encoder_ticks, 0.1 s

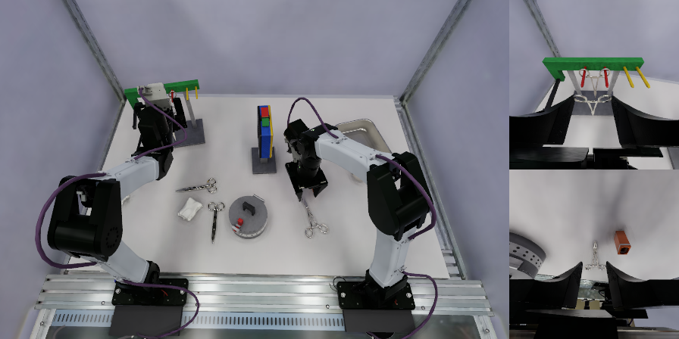R joints 29 112 82 -60 0 12, 284 -137 58, 1 1 -100, 29 -96 -1, 48. L joints -7 94 51 36 -19 -1, 492 305 205, 97 22 -12, 21 -98 -2, 73. Camera -110 12 854, 52 2 -85, 2 -100 -1
2376,3318,2986,1369,2045,2189,48,1969,3119,2634,2454,1831,2039,73

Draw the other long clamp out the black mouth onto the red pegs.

2375,3322,2990,1353,2048,2190,48,1972,3129,2662,2473,1845,2038,32
